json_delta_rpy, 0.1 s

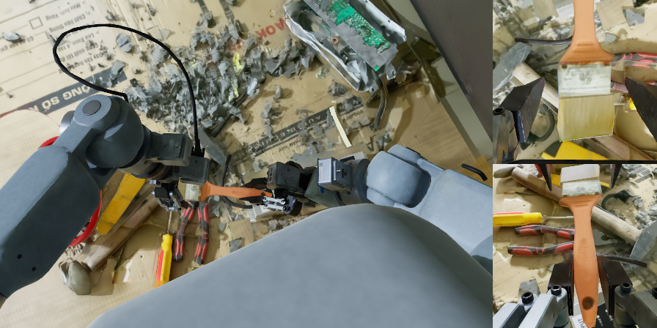R 303 -101 110, 40 68 -62, 87 -50 0, 21. L 352 -18 118, -16 -26 -95, -85 53 0, 70. Camera 82 1 1189, 24 -11 -96, -43 -90 0

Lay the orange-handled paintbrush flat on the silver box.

{"right": {"position": {"x": -2.1, "y": -17.3, "z": -4.7}, "rotation": {"roll": -0.3, "pitch": 0.1, "yaw": 1.6}, "grip": 0.08}, "left": {"position": {"x": 3.3, "y": 2.6, "z": 12.1}, "rotation": {"roll": 0.1, "pitch": -0.4, "yaw": 0.0}}}
